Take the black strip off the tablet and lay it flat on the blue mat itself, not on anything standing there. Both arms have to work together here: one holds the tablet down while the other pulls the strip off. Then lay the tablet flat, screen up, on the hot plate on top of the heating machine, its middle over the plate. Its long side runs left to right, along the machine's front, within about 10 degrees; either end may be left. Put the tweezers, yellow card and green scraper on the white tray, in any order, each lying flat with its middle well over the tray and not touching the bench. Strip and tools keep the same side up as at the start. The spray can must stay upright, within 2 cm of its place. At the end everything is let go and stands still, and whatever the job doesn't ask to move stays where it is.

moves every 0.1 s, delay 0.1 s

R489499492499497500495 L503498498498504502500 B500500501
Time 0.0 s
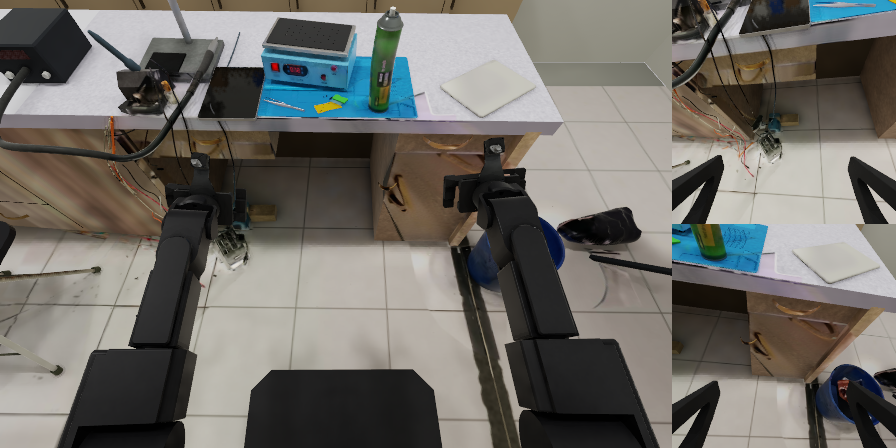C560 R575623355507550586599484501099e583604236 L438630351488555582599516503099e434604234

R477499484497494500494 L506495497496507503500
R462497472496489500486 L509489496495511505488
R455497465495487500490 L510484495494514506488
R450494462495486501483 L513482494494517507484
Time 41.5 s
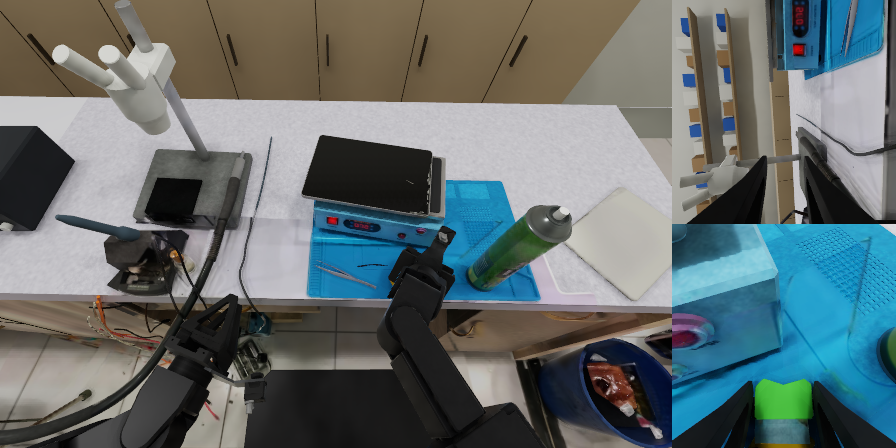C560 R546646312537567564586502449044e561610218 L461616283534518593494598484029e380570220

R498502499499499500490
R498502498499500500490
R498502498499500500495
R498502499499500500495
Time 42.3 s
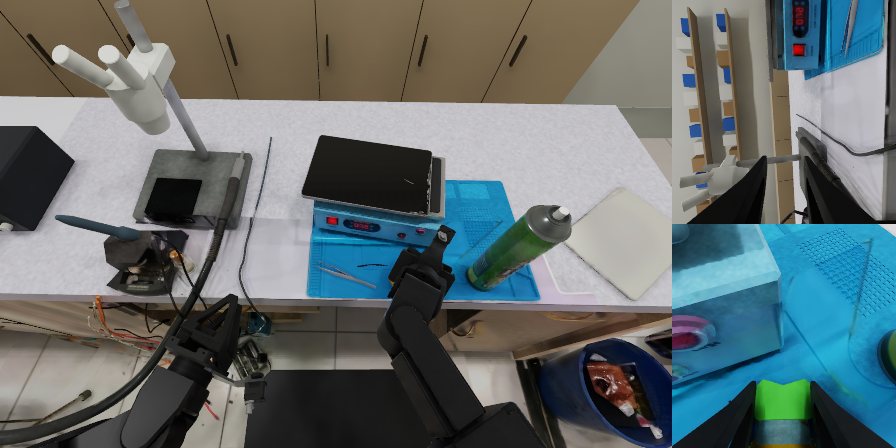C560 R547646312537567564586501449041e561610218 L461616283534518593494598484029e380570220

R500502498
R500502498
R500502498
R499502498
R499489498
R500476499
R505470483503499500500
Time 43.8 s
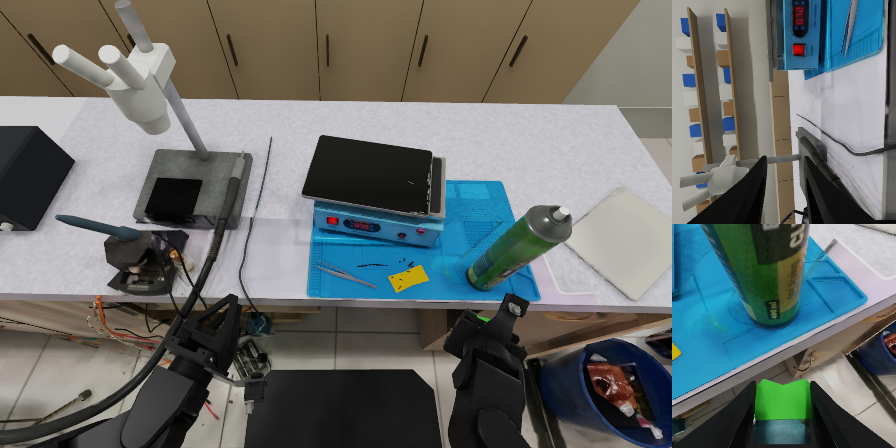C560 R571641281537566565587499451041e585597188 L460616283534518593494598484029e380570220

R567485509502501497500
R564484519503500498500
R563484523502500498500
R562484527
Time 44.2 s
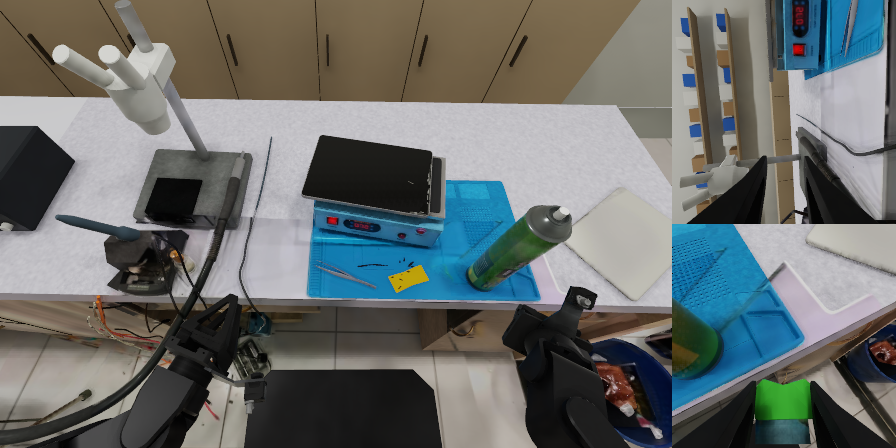C560 R595640285536568564588498452041e601589188 L460616283534518593494598484029e380570220

R562485532503500498500
R561484536503499498500
R562484535502499498500
R561485536e523489523
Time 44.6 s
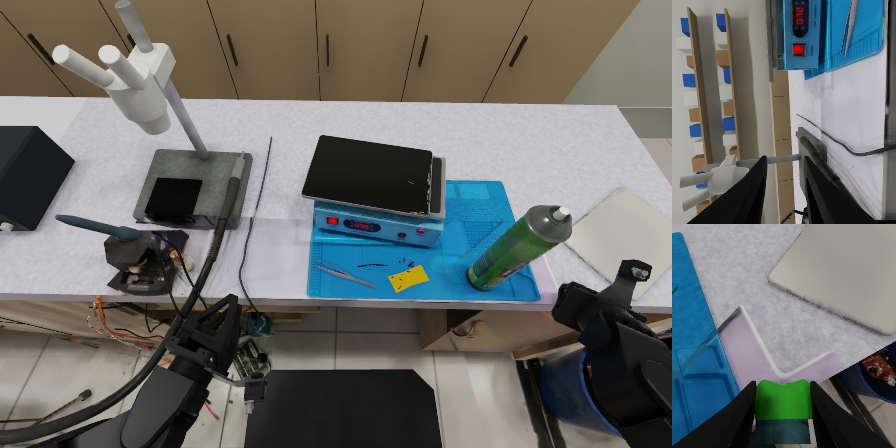C560 R617638296534569564589499454041e614583195 L460616283534518593494598484029e380570220

R560485536502500498500e520491524
R559488535
R561489535502500499500
R561491534
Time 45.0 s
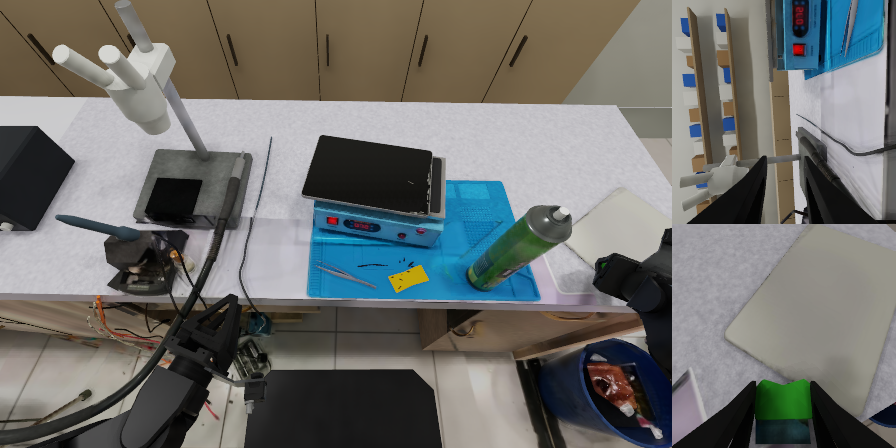C560 R637636308531569565590500456041e622578205 L460616283534517593494598484029e380570220

R560494532501501498500
R544504523
R529512516501501499500
R509519507
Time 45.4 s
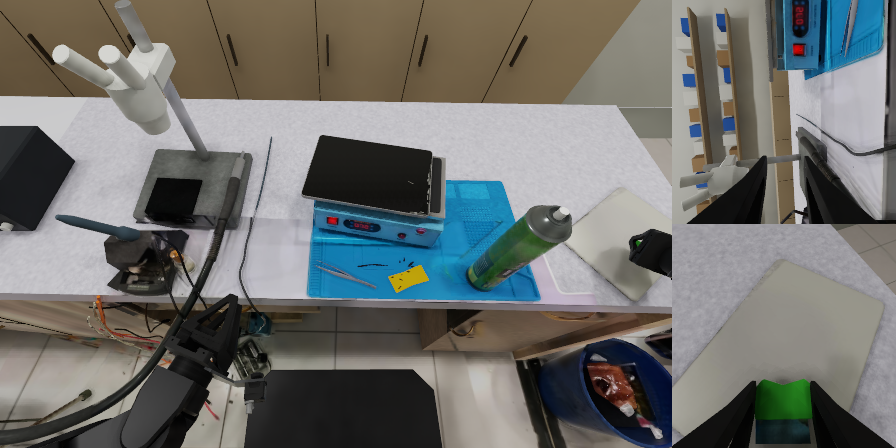C560 R656637318533568565590498456041e626575215 L460616283534517593494598484029e379570220

R501519503
R495512505
R494508506
R496500508
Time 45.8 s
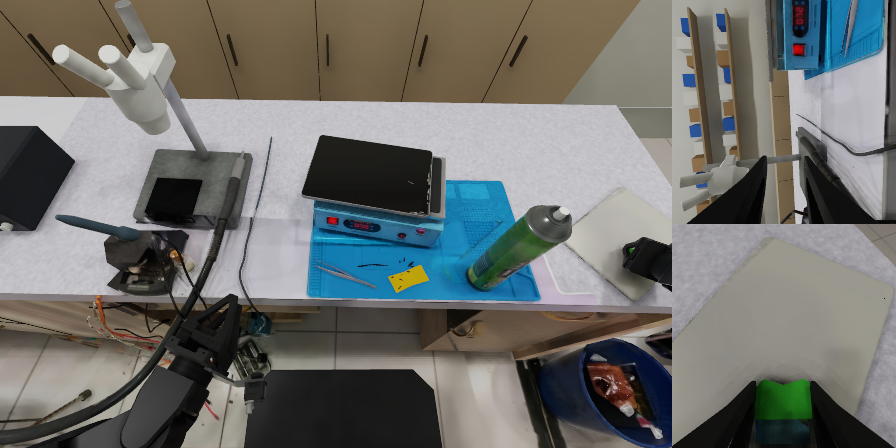C560 R657644316533570564589499455041e626577218 L460616283534517593494598484029e379570220

R496496508
R495496507
R495496507
R495496507
R495496507
R495496506
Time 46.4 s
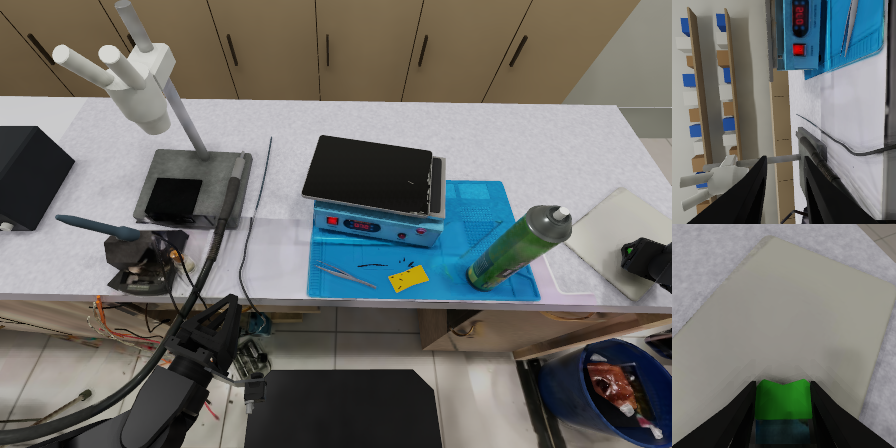C560 R657644317533569564589499455041e625577219 L460616283534517593494598484029e379570220

R496497505
R498498503
R498498503
R498498502
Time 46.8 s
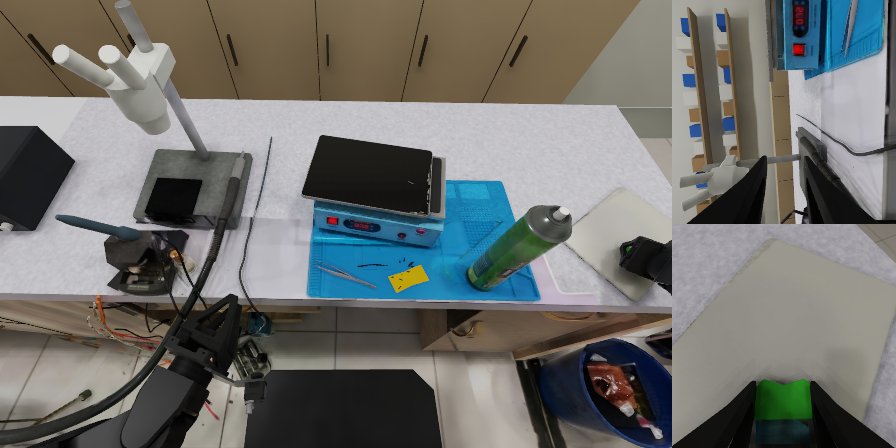C560 R657644318533569565589499455041e625577219 L460616283534517593494598484029e379570220

R499499501
hold
hold
hold
R500500500500500500518
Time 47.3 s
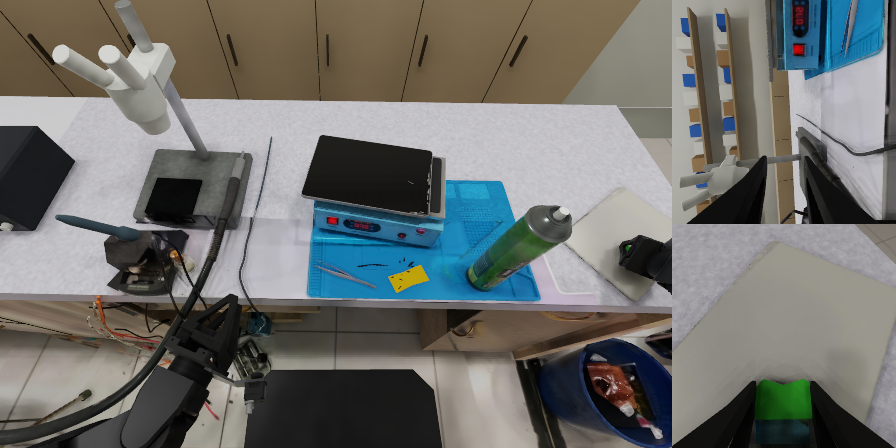C560 R657643318533569565590499456041e625577219 L460616283534517593494598484029e379570220

R500500500500500500518
R500500500500500500512
hold
hold
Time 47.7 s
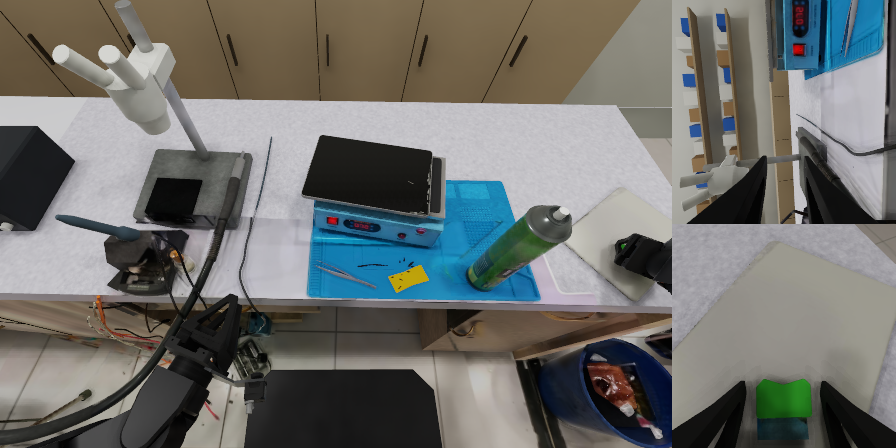C560 R657643318533569565590499456058e625577218 L460616283534517593494598484029e379570220

hold
R500486500
R500473500
R483468491502496499500
R471474478502494498500
R450490468500491499500
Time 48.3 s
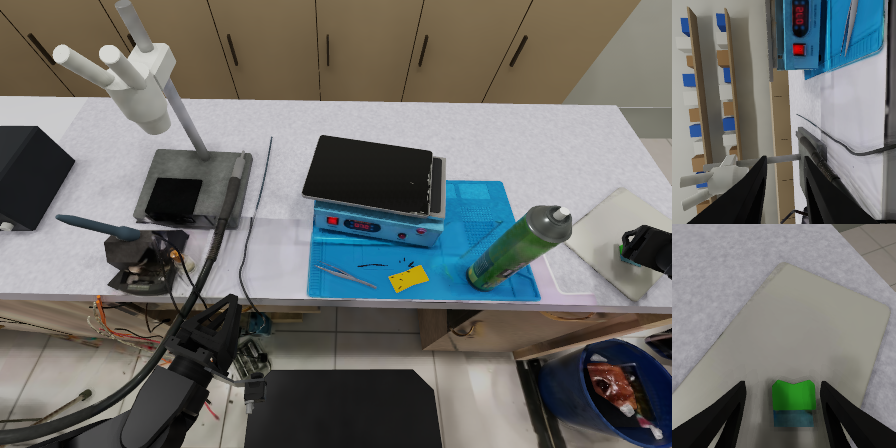C560 R651634316532567567591499458058e626575212 L460616283534517593494598484029e379570220

R442497468501491500500
R438501467502491500506
R439503465501491500506
R440504465501490500505
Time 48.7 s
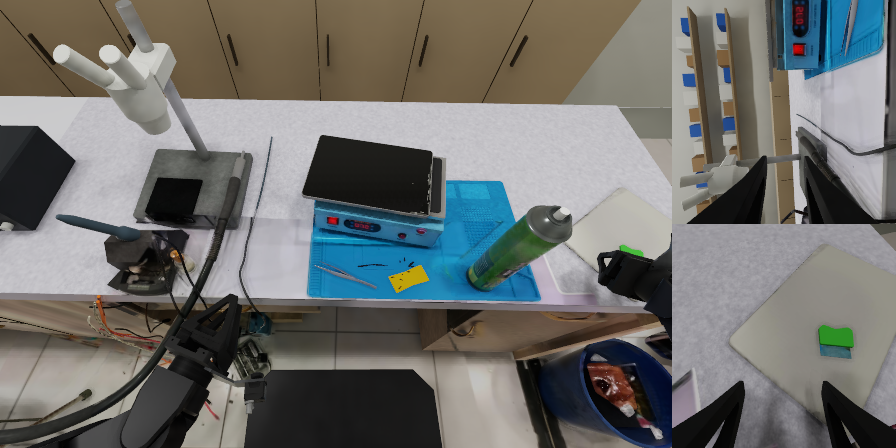C560 R629633303525565571595497469063e622575198 L460616283534517593494598484029e379570220

R438505466501490500500e480505466
R438507466500491501500e478507469
R436508467500492502500
R437506470499490501506
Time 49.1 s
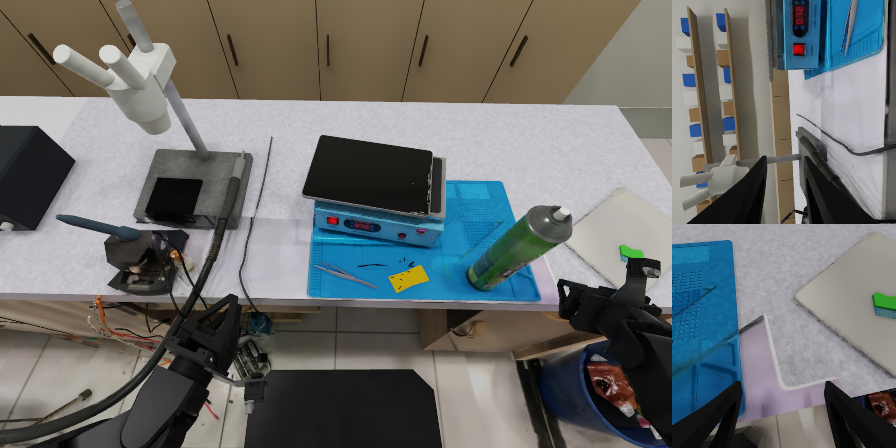C560 R606635292517563576598496482064e615577187 L460616283534517593494598484029e380570220

R436506473499490502506
R435506477498490502507
R433507480497490503500
R433505488497489503507
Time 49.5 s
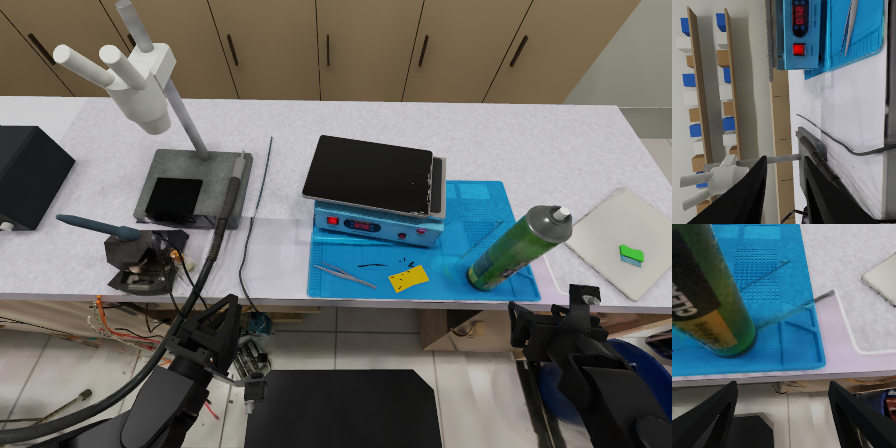C560 R581637284506564577600496496073e608581183 L460616283534517593494598484029e380570220

R433505494496489504505
R435500508496488503508e477526515
R436494519497487503506e477530525
R444488532497487502509
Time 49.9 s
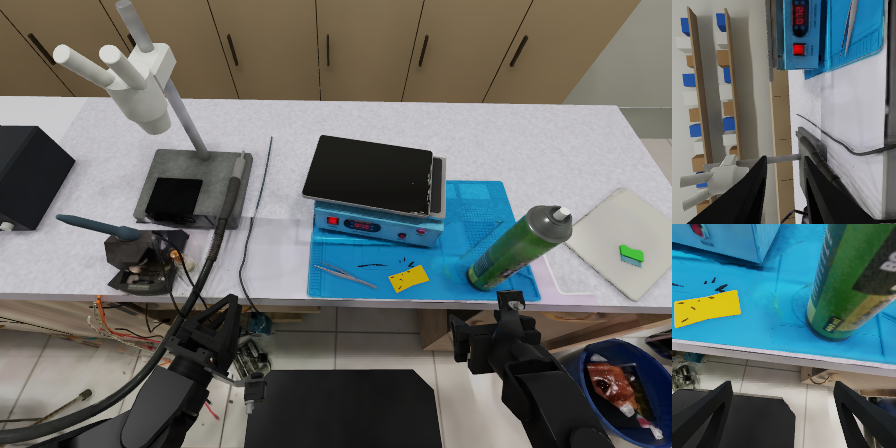C560 R558638283493569572599498511080e602588187 L460616283534517593494598484029e380570220

R450486538496486500506
R462491544498488499507
R468502540498489499500
R483520524496494498500
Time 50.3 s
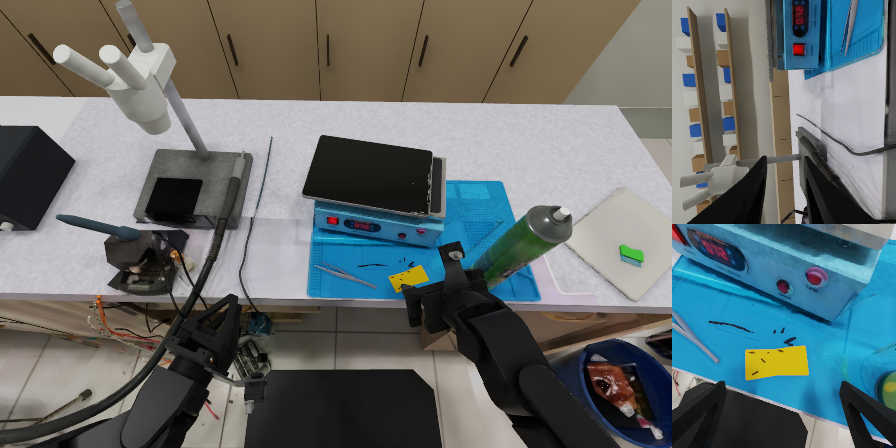C560 R538633300479572566595499532091e596599205 L460616283534517593494598484029e380570220

R493529513496498499500
R498523502496500500500
R500516497497500499500
R501505499
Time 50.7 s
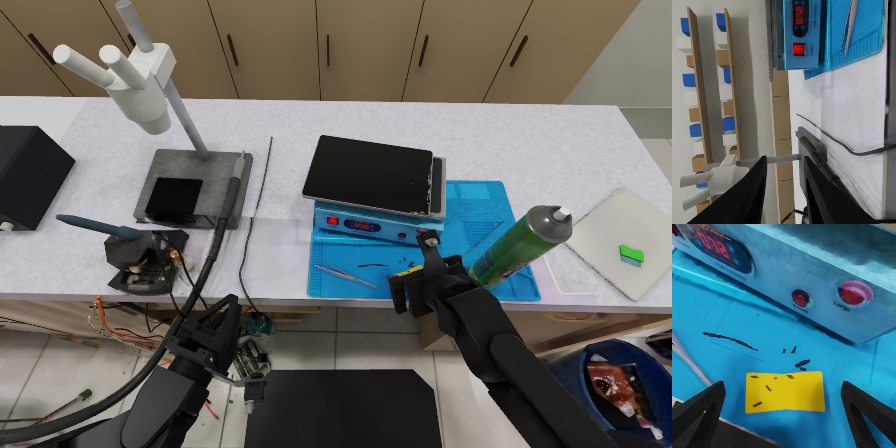C560 R536639304478574564594499533091e594601212 L460616283534517593494598484029e380570220

R500504499
R500504499
R501504499
R500503499
R501502499
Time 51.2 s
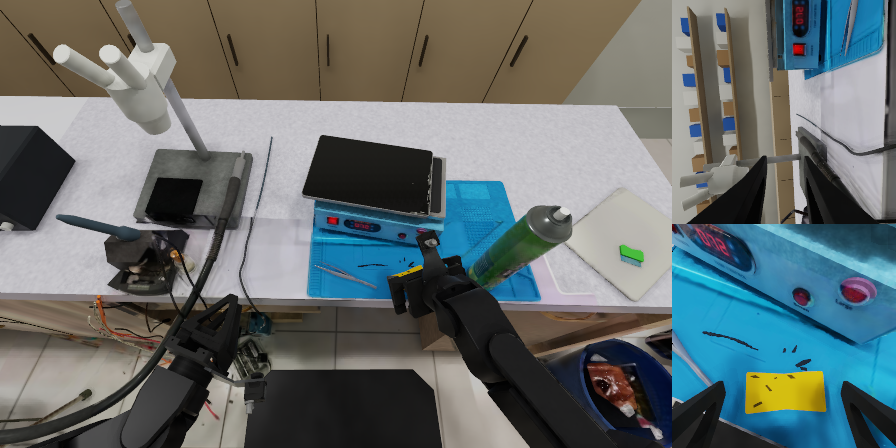C560 R536640303478574563594499533091e594601212 L460616283534517593494598484029e380570220

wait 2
R501509500
R502516499
R502518498
R500515498
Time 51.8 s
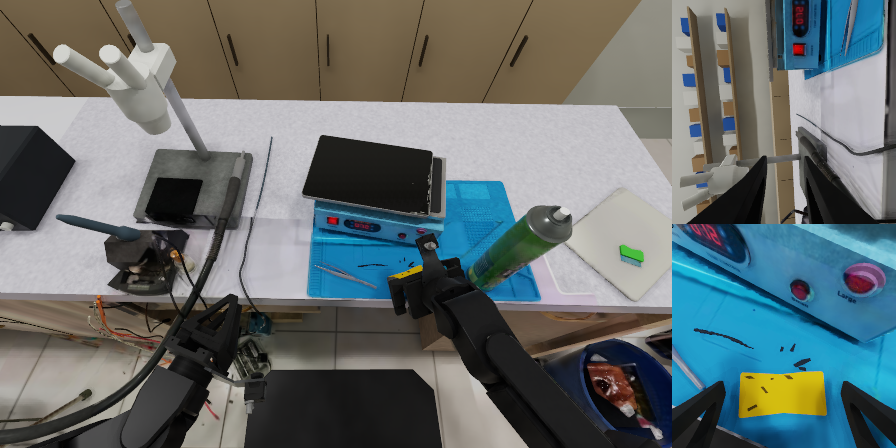C560 R537644304479574564594498533091e594601212 L460616283534517593494598484029e380570220

R499511498
R499510498
R499506499
R500506498
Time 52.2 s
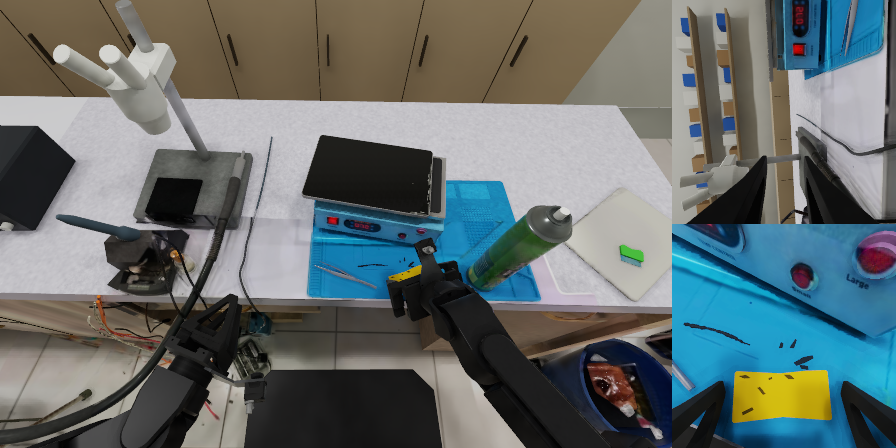C560 R536646304478573564594499533091e593601212 L460616283534517593494598484029e380570220

R500506498
R500506498
R500506498
R500506498
R500506498
R500506498
R500506498498500500495
R500506498498500500495
R501506498498500500492
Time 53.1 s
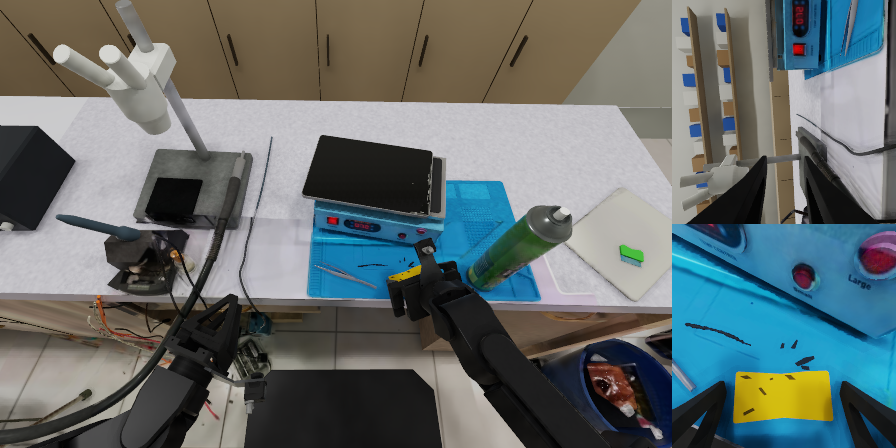C560 R536646304478573564594499534086e593601212 L460616283534517593494598484029e380570220

R502505498498501500492
R503505499499501499492
R504505499499501499492
R504505499499501499492
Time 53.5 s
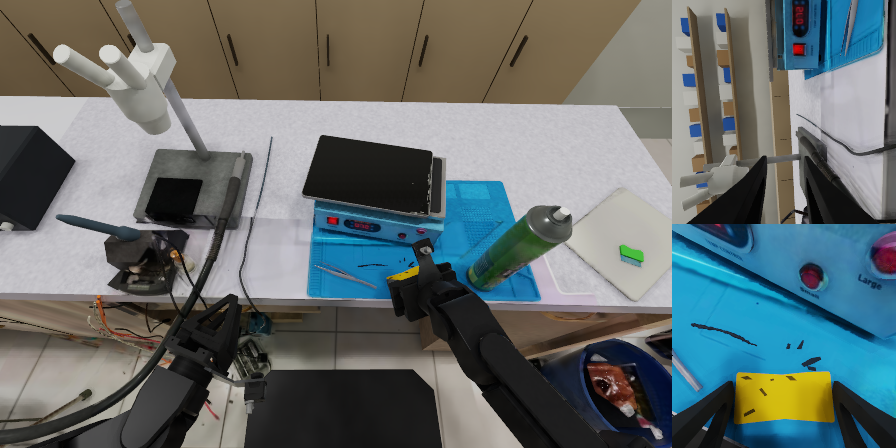C560 R535646304477574564594500534074e593601212 L460616283534517593494598484029e380570220

R505505499499501499492
R504505498498501499495
R504505498499500499495
R504505498499500499506
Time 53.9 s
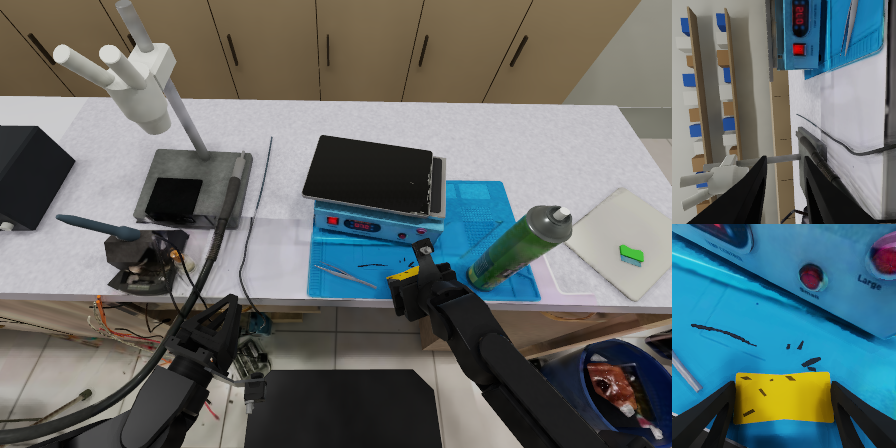C560 R535646304477574564594500534073e593601212 L460616283534517593494598484029e380570220

R505505498
R505505498
R503505498
R503505498
R503505498
R503505498
R503505498
R504492498
R504478498
R515471485502504501500
R528468474506508502500
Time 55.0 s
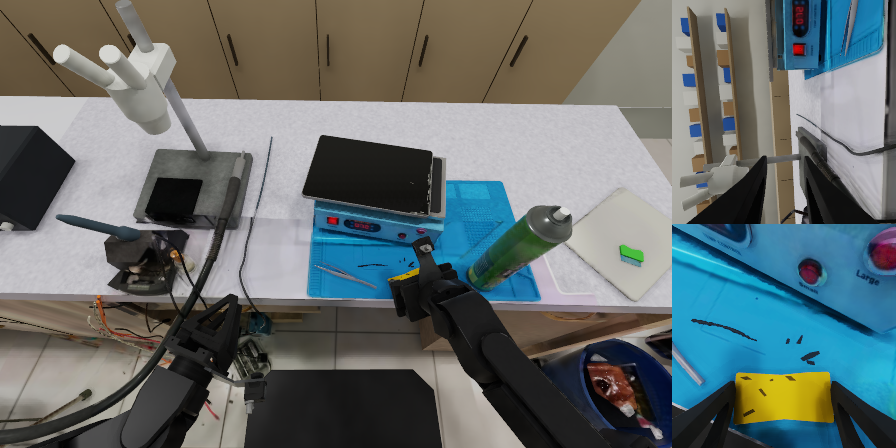C560 R537641303479574563595500531074e595599208 L460616283534517593494598484029e380570220

R541483455504510501500
R543491451504511501500
R550494459504513501500
R554495466503513501500
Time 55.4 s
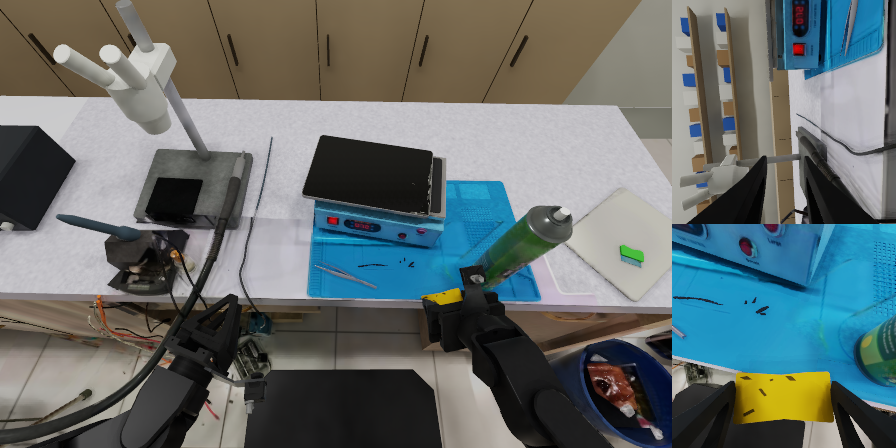C560 R554639286489571570599501515074e601591191 L460616283534517593494598484029e380570220

R561496479503514499500
R564495489502514498500
R564495502501513498500
R565496509501512497500
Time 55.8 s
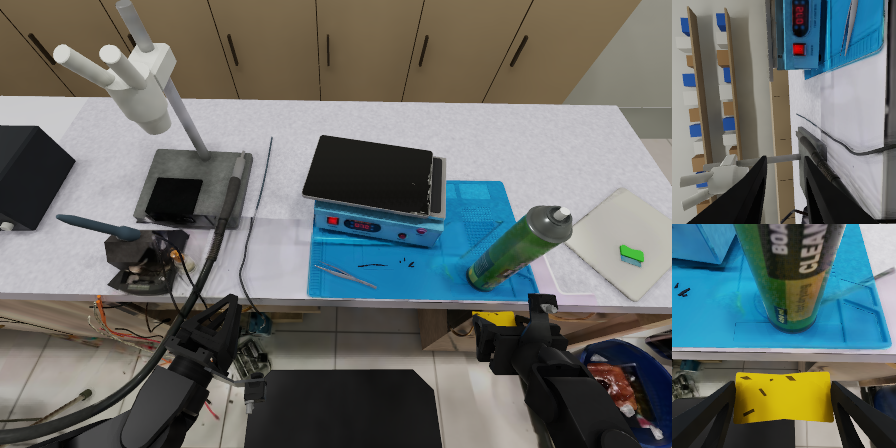C560 R577638282502569572600502495074e606582182 L460616283534517593494598484029e380570220

R565496517500512497500e511494505
R563496522499511498500e510499511
R561491531501510498500
R562489535501510498500
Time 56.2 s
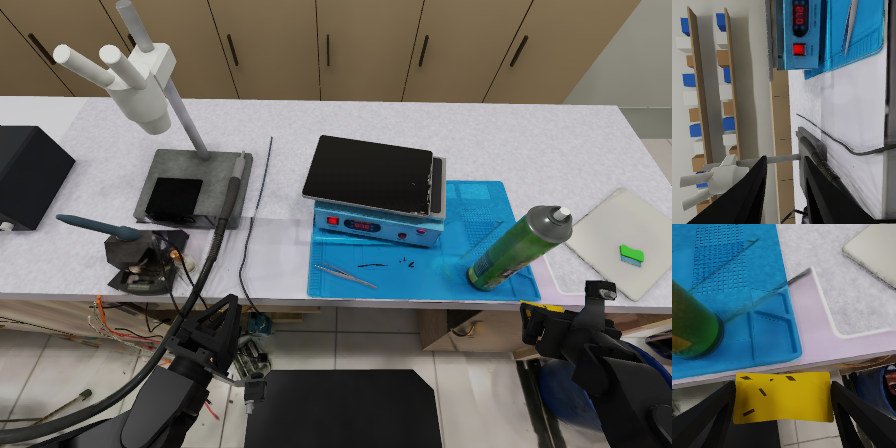C560 R601639288515571569598500479074e610580185 L460616283534517593494598484029e380570220

R560489535501509499500
R559490536501509499500
R559490536500509498500
R558489537499509499500
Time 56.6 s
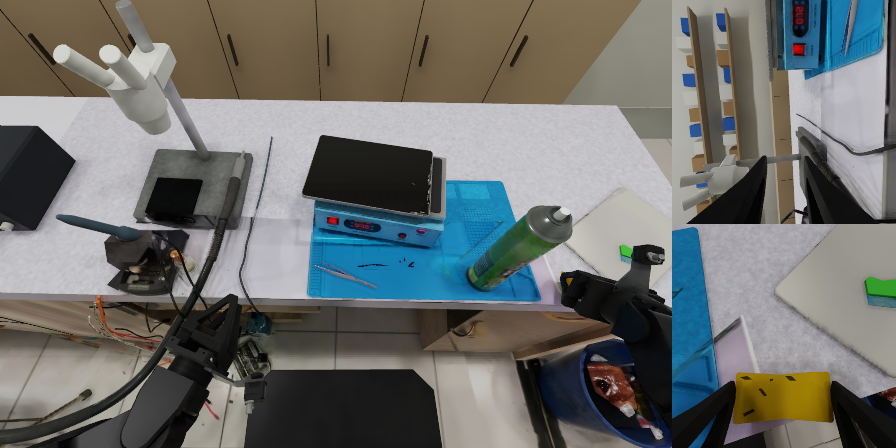C560 R623637301523572565594500467074e616581196 L460616283534517593494598484029e380570220

R557489537500509500500
R559489538500509499500
R558492536499509499500
R558492536499509500500
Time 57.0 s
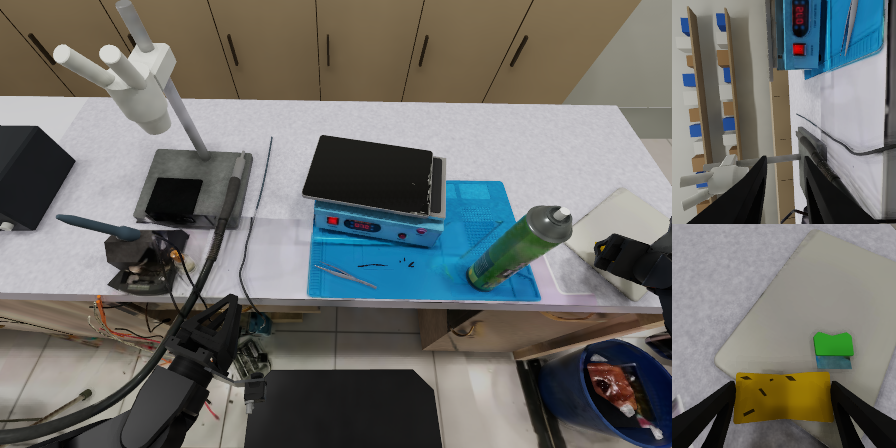C560 R644634316531573561589500455074e621580212 L460616283534517593494598484029e380570220

R555497534498509500500
R555500532498509500500e505495549
R541510523498507500500e500498540
R529518513499506500500
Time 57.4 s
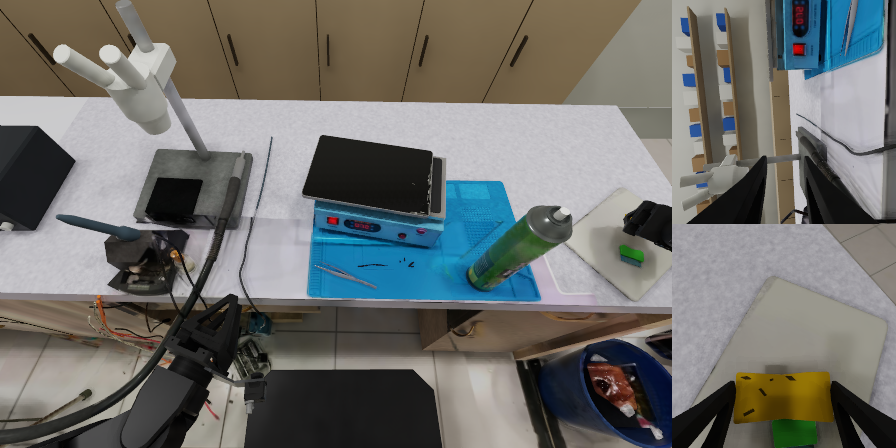C560 R664633329537573557584500445074e624579228 L460616283534517593494598484029e380570220

R512523502
R503524497
R497516500
R497510503
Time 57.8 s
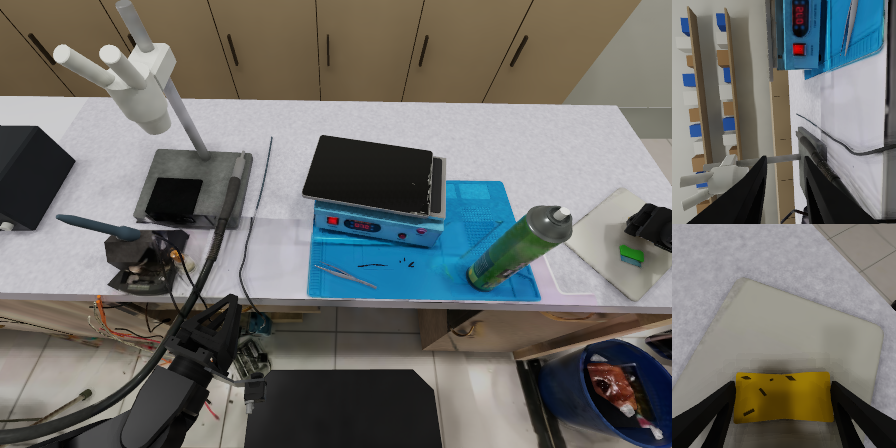C560 R667642328538575554582499443074e623579234 L460616283534517593494598484029e380570220

R498503504
R498499504
R497497505
R497497505
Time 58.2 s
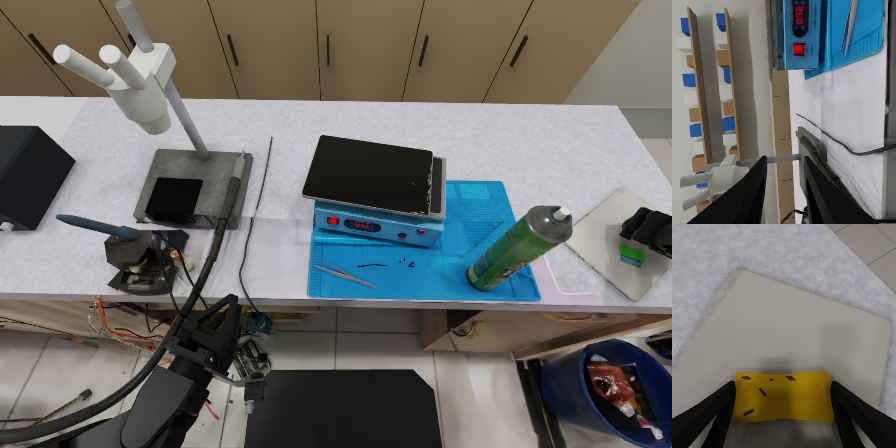C560 R667644329538575554582499443074e622580235 L460616283534517593494598484029e380570220

R497497505
R497497504
R497497504
R498498503
R499498502
R499499502
R499499502
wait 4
R500500500500500500518
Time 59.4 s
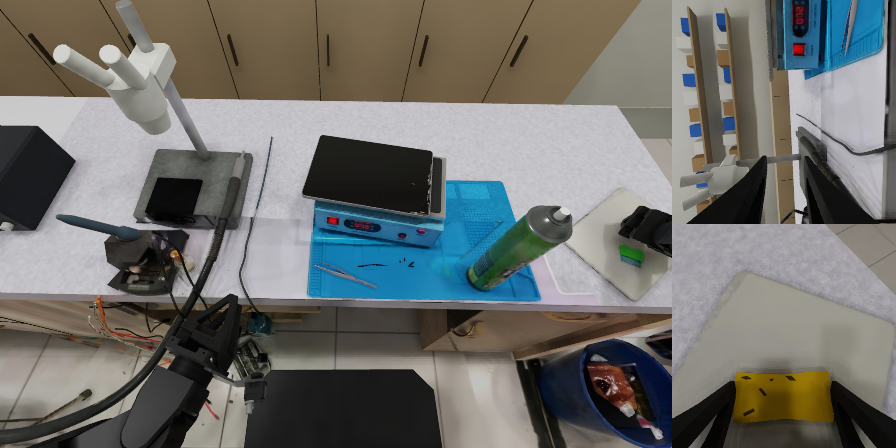C560 R667643329538575555583499444074e622580236 L460616283534517593494598484029e380570220

R500500500500500500518
R500500500500500500512
hold
hold
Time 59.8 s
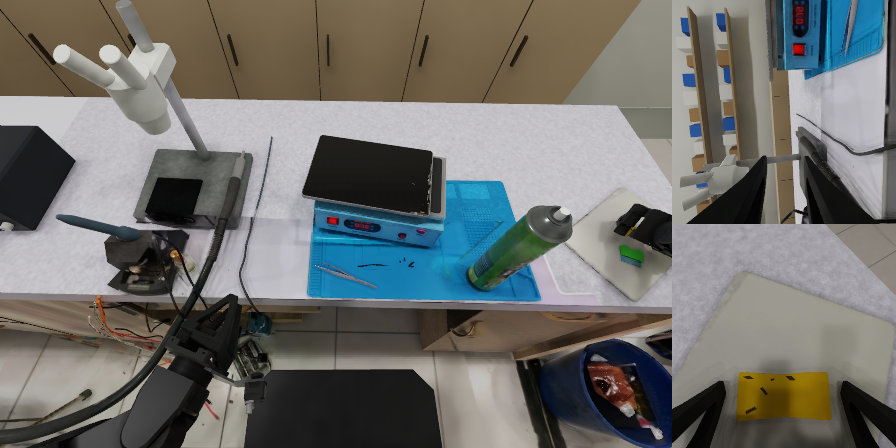C560 R667643329538575555583499444090e622580235 L460616283534517593494598484029e380570220

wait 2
R500487499
R500473500
R485469491502495499500
R475474476502492497500
R458490464501488498500
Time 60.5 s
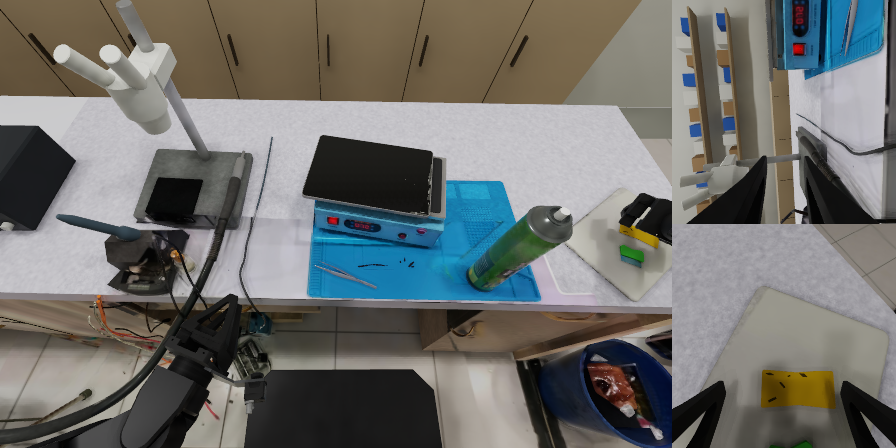C560 R662635329536574557585499447090e623579230 L460616283534517593494598484029e380570220

R448496465502485498500
R445498465503485499495
R444502465502486499495
R444503464501486499493
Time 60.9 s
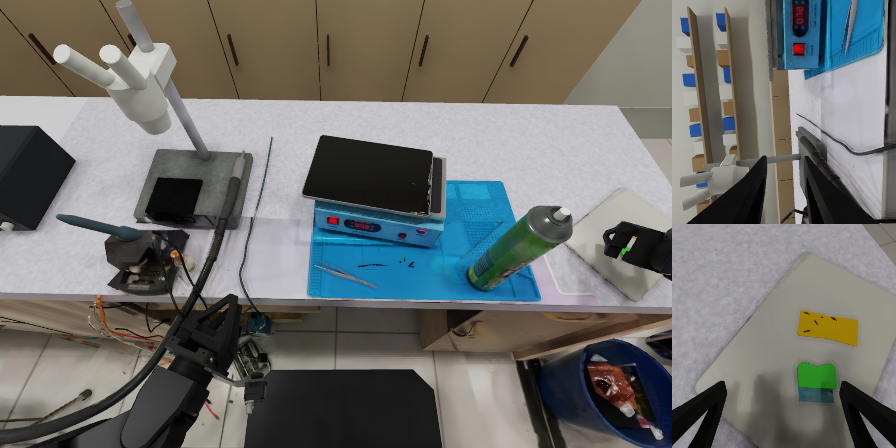C560 R640634314526572565594497466085e622579209 L460616283534517593494598484029e380570220

R445502464502485499500
R446503463502485499495e488497459
R446506462501486499500e486497462
R445505464501487500500
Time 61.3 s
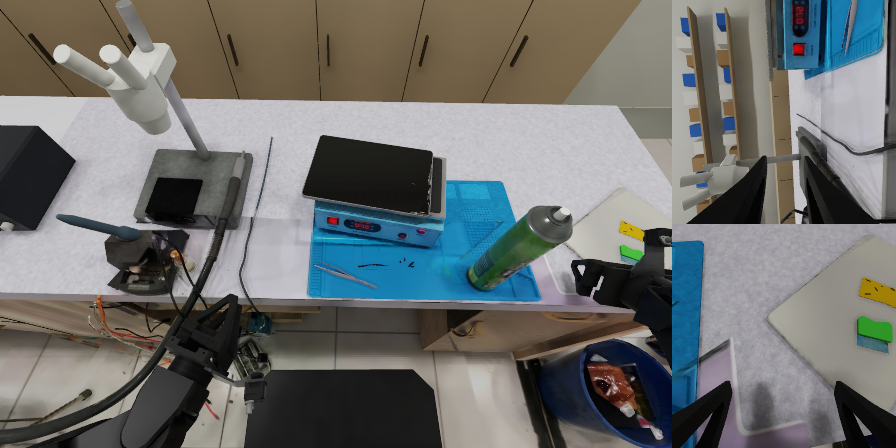C560 R619635301513569572599496485078e619577194 L460616283534517593494598484029e380570220

R445505464500485499500
R442506466500484499495
R441507466499484500495
R439506469499483501492
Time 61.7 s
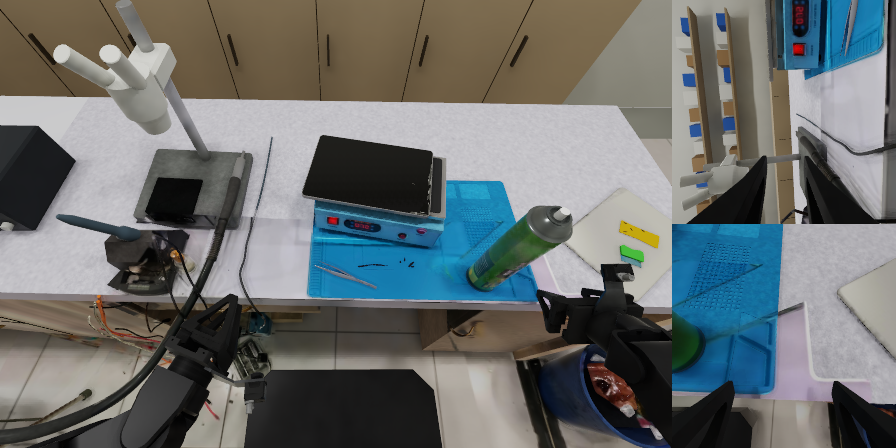C560 R597637289499567574599493507073e616576185 L460616283534517593494598484029e380570220

R439506471499482501493
R437505478497480502492
R436505484496478502492
R437500498497478501492
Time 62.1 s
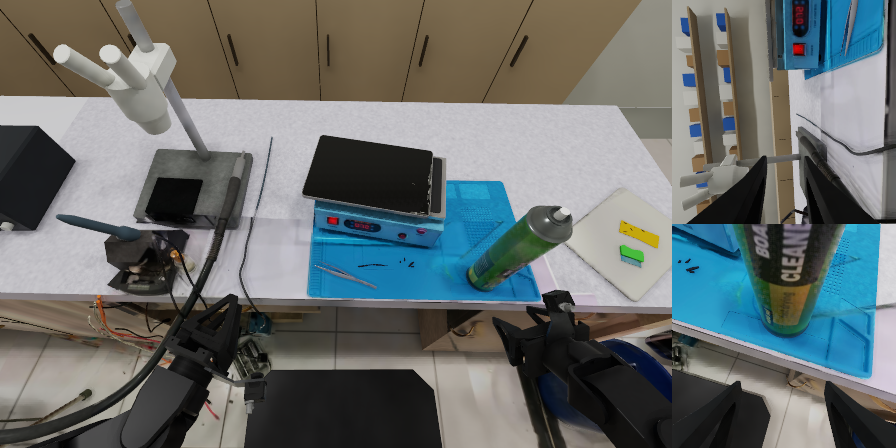C560 R571639280478569568593495535061e615577186 L460616283534517593494598484029e380570220

R439496510497479500492
R441491520499480500492
R441491521499481500492
R441492523498482499492
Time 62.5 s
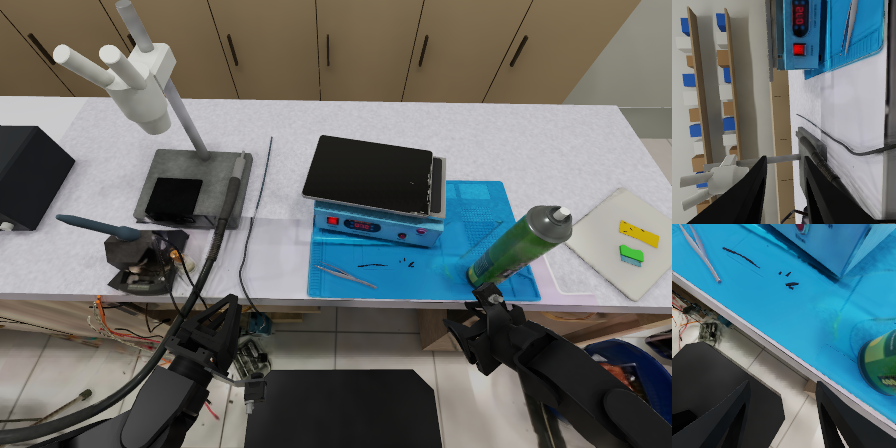C560 R548638285461573556579496561048e612585199 L460616283534517593494598484029e380570220

R440491524498483499493
R443492527498484499492e472531551
R445495527497485499495
R446500528496486499495
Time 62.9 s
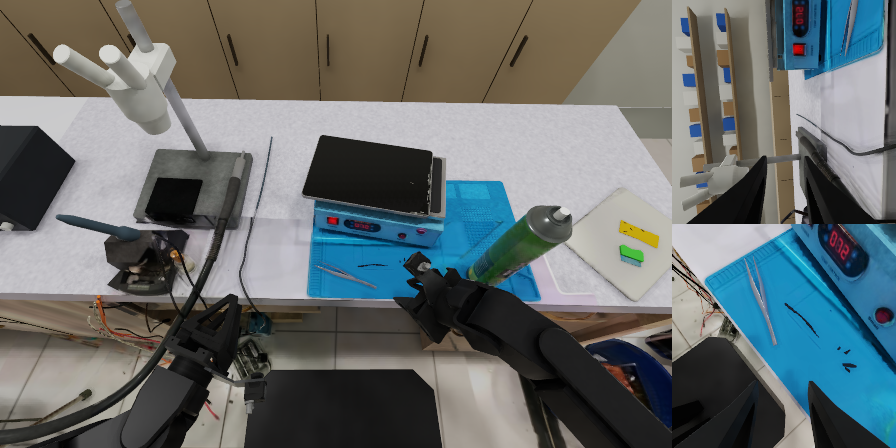C560 R524633295450576543562496578036e603596219 L460616283534517593494598484029e380570220

R445503527496486498500
R453510523496488498500
R458516519496490498500
R475525512496494497500
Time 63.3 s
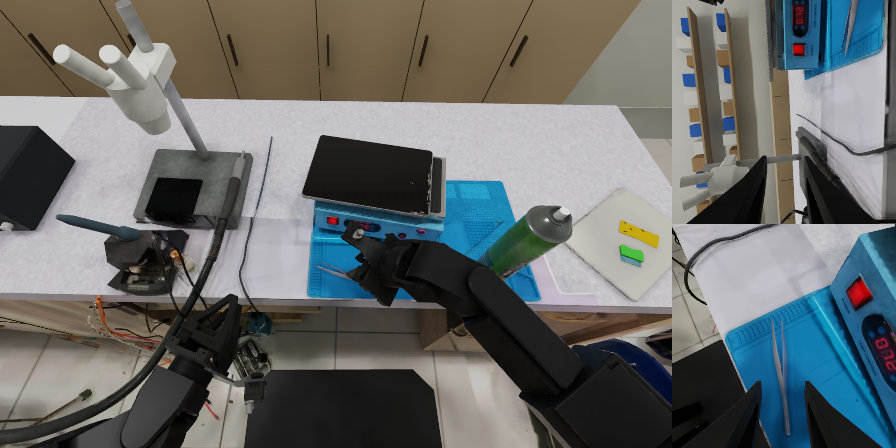C560 R504633304445577531546498589033e591602237 L460616283534517593494598484029e380570220

R485527508496497498500
R497521501497499498500
R502513500
R502505500
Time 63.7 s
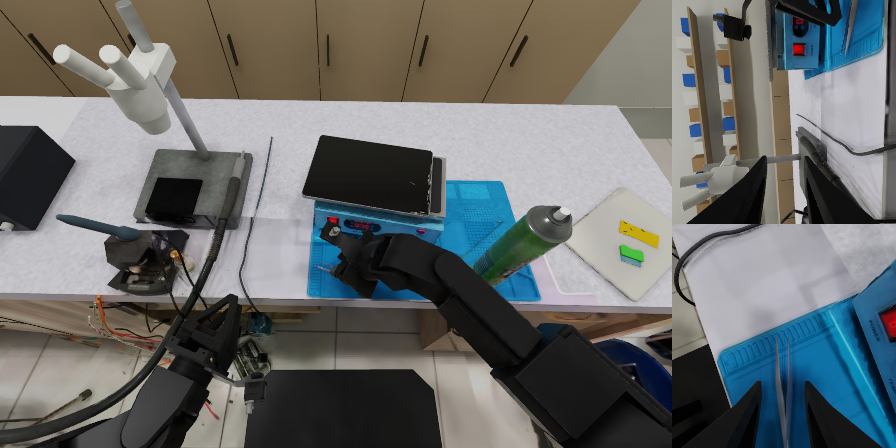C560 R499639306445579527543499590033e586603243 L460616283534517593494598484029e380570220

R502505500
R502505500
R502505500
R502503500
hold
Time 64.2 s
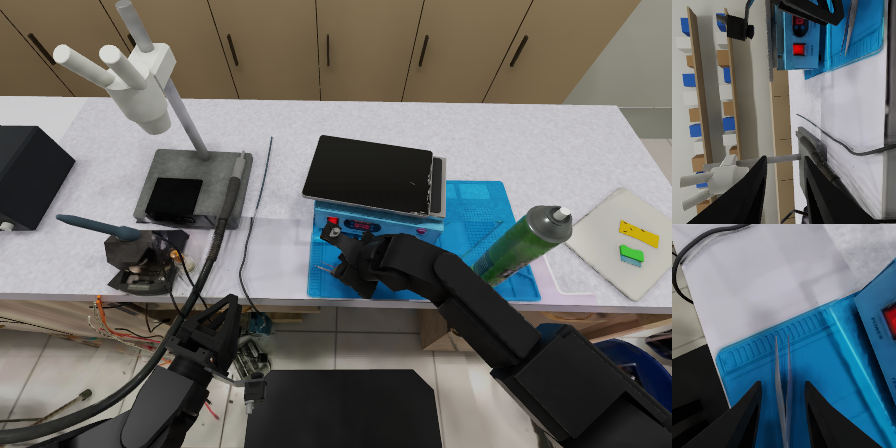C560 R500640306445579527544500590033e586603243 L460616283534517593494598484029e380570220

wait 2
R500508500
R500515501500501500500
R501518500
R500515498
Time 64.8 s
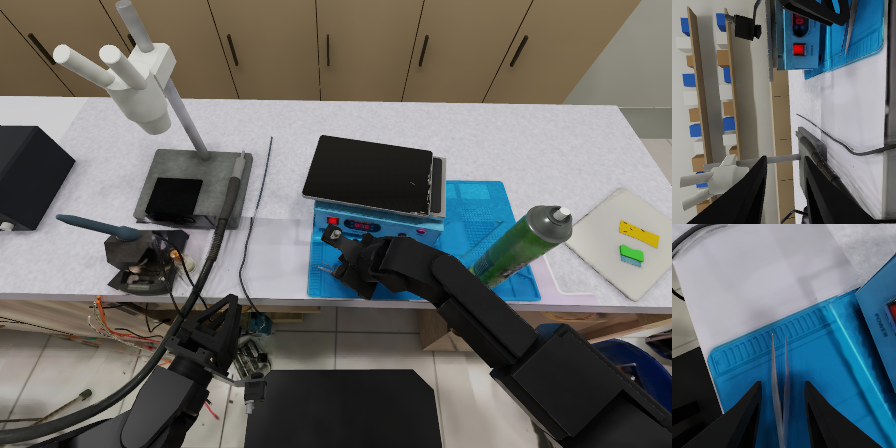C560 R500644307445579528544499590033e586603243 L460616283534517593494598484029e380570220

R499511497
R499509497
R498506497
R499505497
